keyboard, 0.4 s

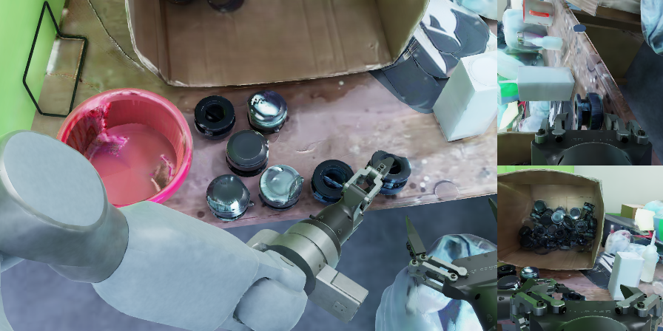R 241 816 329, -21 28 94, 98 0 22, 103. L 188 932 425, 58 41 71, -25 91 -32, 54. Camera 967, 0 90 43, 100 0 0

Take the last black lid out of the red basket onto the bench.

L> a26 r20 s34
